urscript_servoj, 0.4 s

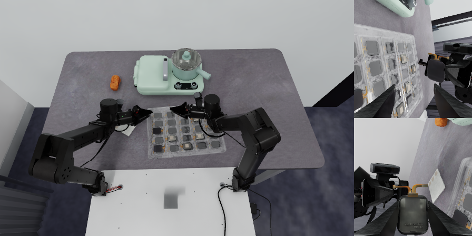R joints 24 100 38 48 -53 59, 314 -18 148, 22 96 -15, 28 -21 -94, 33. L joints -13 81 31 22 49 -52, 298 95 142, 36 -88 -33, -10 -38 92, 45. Camera -145 -11 916, 48 -3 -88, -3 -100 2
servoj([0.4191, 1.7458, 0.6690, 0.8411, -0.9226, 1.0344]) # right
rq_move(158) # right
servoj([-0.2310, 1.4075, 0.5338, 0.3793, 0.8613, -0.9001]) # left
rq_move(126) # left

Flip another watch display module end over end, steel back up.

servoj([0.3795, 1.7751, 0.8693, 0.2737, -1.0441, 0.4308]) # right
rq_move(175) # right
servoj([-0.1112, 1.4211, 0.6928, -0.1650, 0.8128, -0.3439]) # left
rq_move(122) # left
